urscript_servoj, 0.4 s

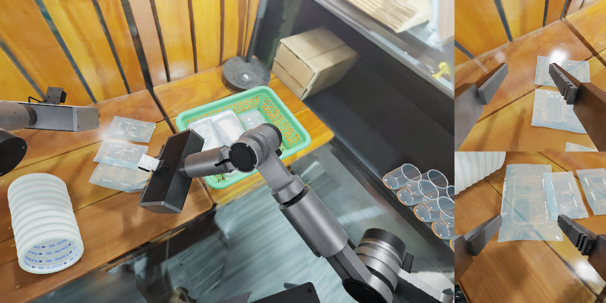R joints 151 -120 -95 -40 17 69 -37, 508 162 67, 31 62 -72, 89 -46 -1, 68. L joints -138 -79 132 -81 -22 75 -25, 687 271 106, 62 -16 -77, -26 -97 0, 50. Camera 286 68 559, 44 -23 -87, -26 -96 12
servoj([2.6397, -2.1007, -1.6636, -0.6954, 0.2910, 1.2051, -0.6474]) # right
rq_move(68) # right
servoj([-2.4018, -1.3721, 2.3092, -1.4145, -0.3875, 1.3035, -0.4445]) # left
rq_move(117) # left

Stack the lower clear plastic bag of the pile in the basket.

servoj([2.6807, -2.1041, -1.6548, -0.8513, 0.2782, 1.3723, -0.5881]) # right
rq_move(102) # right
